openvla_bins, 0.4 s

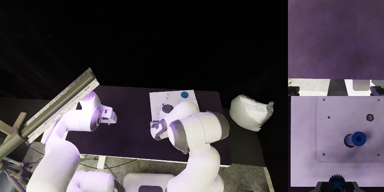R 148 233 1235, 3 56 83, 100 -7 1, 14. L -253 157 1003, 1 56 83, 100 5 -5, 78. Camera 1215, -3 -56 -83

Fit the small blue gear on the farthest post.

132 89 121 128 128 128 0 128 128 128 128 128 128 255
